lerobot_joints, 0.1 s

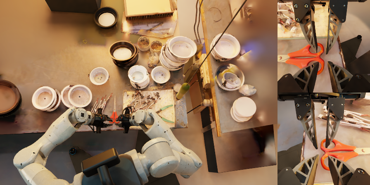R joints -112 -61 82 -115 -14 27 53, 284 -91 6, 29 62 -73, 90 -43 -1, 18. L joints 34 -58 3 -85 -20 10 -50, 301 -47 4, -27 -58 -77, -91 41 1, 17. Camera 5 -115 1377, 28 -12 -95, -39 -92 0
{"right_j1.pos": -112.4, "right_j2.pos": -61.3, "right_j3.pos": 82.2, "right_j4.pos": -115.5, "right_j5.pos": -13.7, "right_j6.pos": 26.6, "right_j7.pos": 52.7, "right_grip.pos": 23, "left_j1.pos": 34.0, "left_j2.pos": -58.2, "left_j3.pos": 2.7, "left_j4.pos": -84.6, "left_j5.pos": -20.5, "left_j6.pos": 9.7, "left_j7.pos": -49.9, "left_grip.pos": 22}

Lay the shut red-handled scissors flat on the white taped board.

{"right_j1.pos": -113.1, "right_j2.pos": -60.4, "right_j3.pos": 83.4, "right_j4.pos": -118.0, "right_j5.pos": -13.2, "right_j6.pos": 28.2, "right_j7.pos": 53.7, "right_grip.pos": 21, "left_j1.pos": 32.9, "left_j2.pos": -57.1, "left_j3.pos": 2.0, "left_j4.pos": -86.7, "left_j5.pos": -21.0, "left_j6.pos": 10.8, "left_j7.pos": -50.6, "left_grip.pos": 22}
